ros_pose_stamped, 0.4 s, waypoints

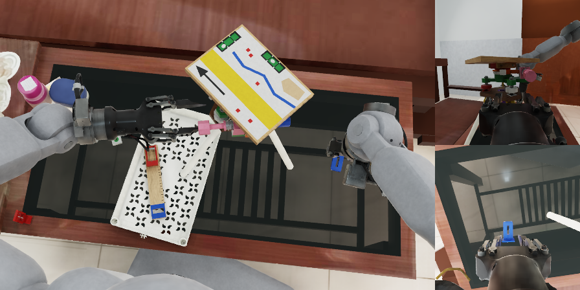R 533 -140 49, 15 3 -99, -20 98 0, 41. L 411 172 265, 52 -85 -6, -85 -52 2, 48. Camera 120 -5 1193, 26 12 -96, 43 -90 0
right_pose: {position: {x: 0.5333, y: -0.1402, z: 0.0486}, orientation: {x: -0.101, y: 0.992, z: 0.008, w: 0.076}}
right_gripper: {position: 0.0405}
left_pose: {position: {x: 0.4112, y: 0.1717, z: 0.2646}, orientation: {x: 0.638, y: -0.350, z: 0.594, w: 0.343}}
left_gripper: {position: 0.0477}

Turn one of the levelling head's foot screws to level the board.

right_pose: {position: {x: 0.5346, y: -0.1426, z: 0.0485}, orientation: {x: -0.099, y: 0.992, z: 0.007, w: 0.075}}
right_gripper: {position: 0.0416}
left_pose: {position: {x: 0.4349, y: 0.1318, z: 0.2604}, orientation: {x: 0.641, y: -0.343, z: 0.598, w: 0.338}}
left_gripper: {position: 0.0483}
